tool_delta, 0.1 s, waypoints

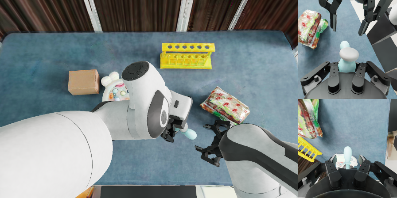R 174 706 175, -47 79 40, -42 20 -89, 64. L 93 728 213, 38 91 -16, -37 -1 -93, 0. Camera 862, 0 91 41, 100 1 0

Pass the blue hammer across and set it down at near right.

R500500511503497499501 L500499500500500500499
